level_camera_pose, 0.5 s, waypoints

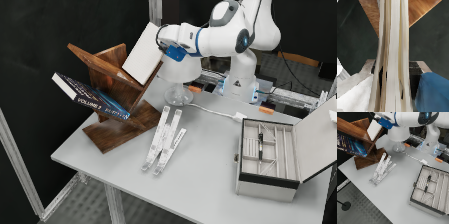R -10 574 1007, -80 33 51, -57 -67 -46, 7. Camera 919, 0 66 75, 100 0 0
R497643502420533551443433454007

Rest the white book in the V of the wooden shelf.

R497646502420533550443432453000
